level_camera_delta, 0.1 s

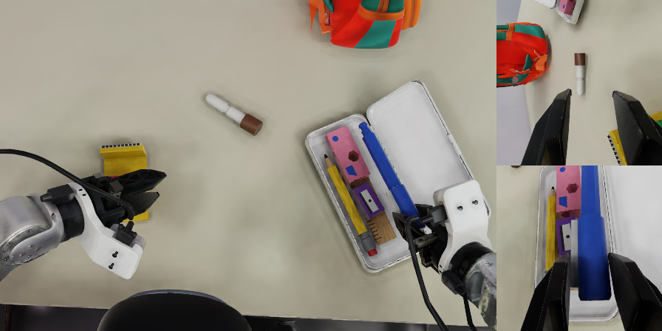R 197 852 184, -42 62 67, 90 22 37, 25. L -111 809 208, 74 54 40, -33 81 -49, 29. Camera 913, 0 96 28, 100 0 0

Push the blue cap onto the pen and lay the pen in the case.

R502509497499499499475 L500500500500500500501
